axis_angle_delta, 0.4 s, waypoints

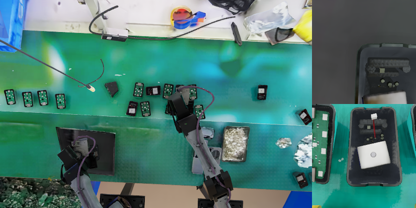R 481 -11 90, 44 3 -90, 3 -100 -2, 57. L 219 382 56, 22 -6 -97, 23 -97 11, 3. Camera 374 98 1489, 7 0 -100, 5 -100 1

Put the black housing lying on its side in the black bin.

right position: 0.3 -0.4 0.0; rotation: -0.90 -0.31 -0.31 1.6; gripper: 5.7
left position: 0.0 -0.2 -0.4; rotation: -1.00 0.02 0.03 0.9; gripper: 0.0
